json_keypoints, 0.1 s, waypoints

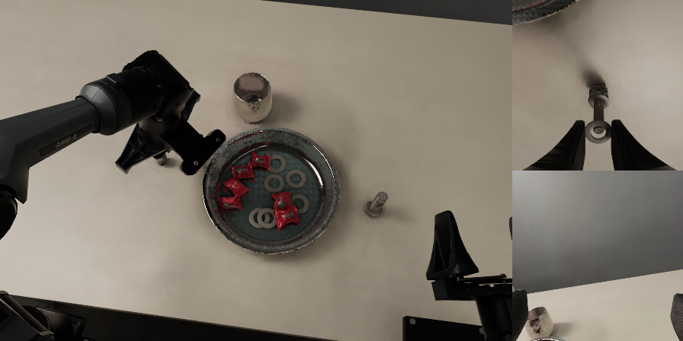R 180 -257 249, 98 20 4, 21 -93 -31, 100. L 315 183 85, 13 22 -97, -86 51 -1, 18. Camera -13 -19 741, 42 6 -91, 13 -99 0
{"right": {"points": [62.9, -281.3, 243.5, 168.0, -201.4, 267.0, 192.6, -312.7, 230.0]}, "left": {"points": [298.8, 157.2, 200.7, 298.6, 192.8, 84.5, 331.3, 173.3, 84.7]}}

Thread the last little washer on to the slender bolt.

{"right": {"points": [62.9, -281.4, 243.9, 168.1, -201.5, 267.3, 192.6, -312.9, 230.6]}, "left": {"points": [300.0, 160.4, 197.7, 303.1, 194.2, 81.6, 330.0, 177.9, 81.8]}}
